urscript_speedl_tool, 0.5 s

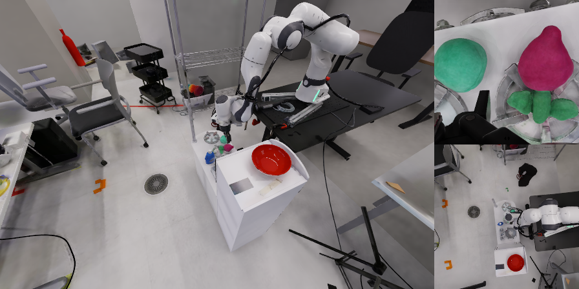R 70 818 818, 13 99 9, 25 6 -97, 86. Camera 951, 0 73 68, 100 0 0

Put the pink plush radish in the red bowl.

speedl(in_tool([0.000, -0.001, 0.017, 0.00, 0.00, 0.00]), a=5)
rq_move(3)
